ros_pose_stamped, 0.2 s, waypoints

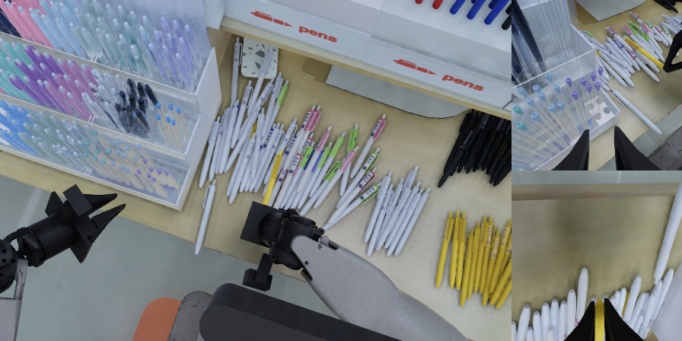R 322 100 62, 19 32 -93, -5 95 32, 8. L 255 328 182, 72 -49 -50, -57 -82 0, 20. Camera 154 53 1193, 22 7 -97, 32 -95 0
right_pose: {position: {x: 0.3223, y: 0.0997, z: 0.0619}, orientation: {x: -0.010, y: 0.982, z: 0.162, w: 0.098}}
right_gripper: {position: 0.0076}
left_pose: {position: {x: 0.2552, y: 0.3285, z: 0.1819}, orientation: {x: 0.827, y: -0.257, z: 0.478, w: 0.146}}
left_gripper: {position: 0.0201}

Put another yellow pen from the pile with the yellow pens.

right_pose: {position: {x: 0.3198, y: -0.0001, z: 0.0618}, orientation: {x: -0.021, y: 0.987, z: 0.129, w: 0.098}}
right_gripper: {position: 0.0016}
left_pose: {position: {x: 0.2551, y: 0.3286, z: 0.1820}, orientation: {x: 0.827, y: -0.258, z: 0.478, w: 0.146}}
left_gripper: {position: 0.0206}
